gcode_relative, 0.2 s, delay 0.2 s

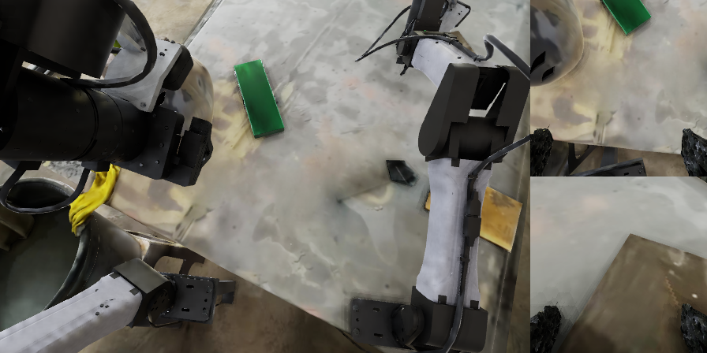R 679 -353 13, 63 -59 -50, -69 -73 0, 88. L 200 150 270, 41 -10 -91, -25 -97 -1, 94. Camera 53 0 552, 36 9 -93, 11 -99 -6

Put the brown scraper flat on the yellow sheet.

T1 G91 G1 X-8.2 Y-9.2 Z-0.2 A0.5 B0.2 C-0.5 S87.9
T2 G91 G1 X0.0 Y0.0 Z0.0 A0.0 B0.0 C0.0 S94.0
